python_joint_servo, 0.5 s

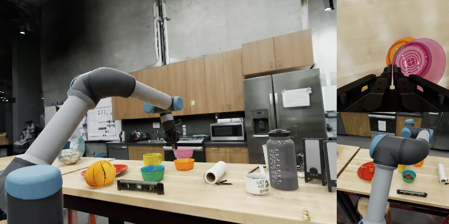R joints -188 -52 63 -101 -103 2, 750 -33 123, -4 -23 -97, -17 -96 23, 3. Camera -287 -539 274, 89 45 5, 46 -89 -8
arm.servo_j([-3.289, -0.902, 1.105, -1.769, -1.802, 0.031])
arm.gripper.move(0.003)

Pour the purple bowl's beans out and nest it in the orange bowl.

arm.servo_j([-3.287, -0.876, 1.155, -1.841, -1.804, 0.032])
arm.gripper.move(0.000)
